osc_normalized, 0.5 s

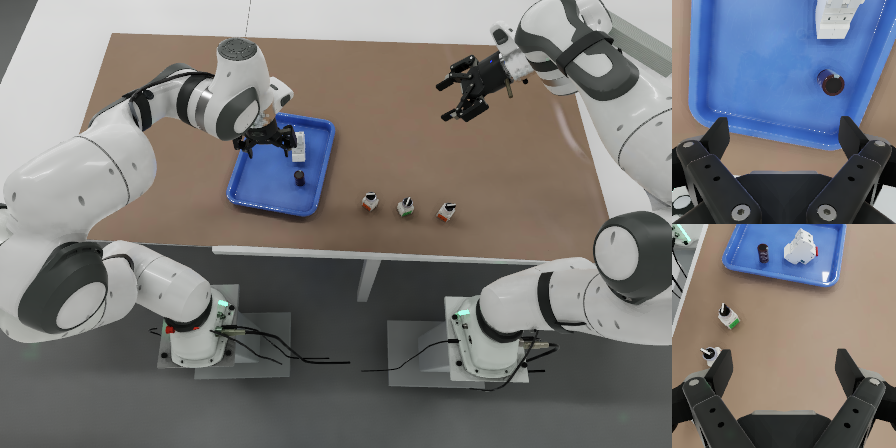R 440 -214 268, -5 71 -71, 100 7 0, 88. L 348 203 162, 0 -1 -100, 6 -100 1, 87. Camera -202 12 1022, 39 1 -92, 4 -100 0

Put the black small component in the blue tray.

[0.000, 0.000, 0.000, 0.000, 0.000, 0.000, -1.00, 0.000, 0.001, 0.000, 0.000, 0.000, 0.000, -1.00]
